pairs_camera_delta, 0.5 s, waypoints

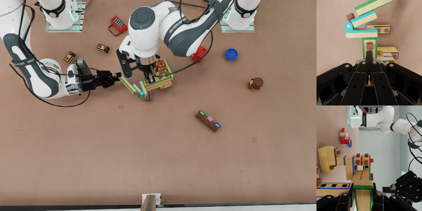R -178 -131 962, 97 -20 9, 2 -31 -95, 32. L -45 -119 892, -1 32 95, -35 -89 30, 1. Camera 1050, 2 -32 -95

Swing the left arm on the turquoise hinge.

R: position x=-3 y=+1 z=+0 rotation rx=+0.4 ry=+0.3 rz=+0.3 grip=-32 | L: position x=+0 y=+0 z=+0 rotation rx=-0.2 ry=+0.0 rz=+0.2 grip=-1
